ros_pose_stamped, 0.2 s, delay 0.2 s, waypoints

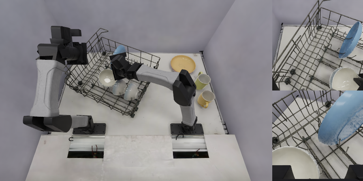R 306 138 155, 59 48 -64, 49 -85 -19, 29. L 276 296 322, 69 0 -72, 0 -100 0, 48. Camera -191 10 855, 49 0 -87, 0 -100 0
right_pose: {position: {x: 0.3061, y: 0.1377, z: 0.1549}, orientation: {x: -0.885, y: -0.195, z: -0.378, w: 0.190}}
right_gripper: {position: 0.0288}
left_pose: {position: {x: 0.2764, y: 0.2956, z: 0.3221}, orientation: {x: -0.928, y: -0.001, z: -0.372, w: 0.002}}
left_gripper: {position: 0.0480}

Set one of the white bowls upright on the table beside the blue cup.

right_pose: {position: {x: 0.3158, y: 0.1439, z: 0.1515}, orientation: {x: -0.885, y: -0.195, z: -0.376, w: 0.195}}
right_gripper: {position: 0.0275}
left_pose: {position: {x: 0.2765, y: 0.2957, z: 0.3219}, orientation: {x: -0.930, y: 0.001, z: -0.367, w: -0.003}}
left_gripper: {position: 0.0496}
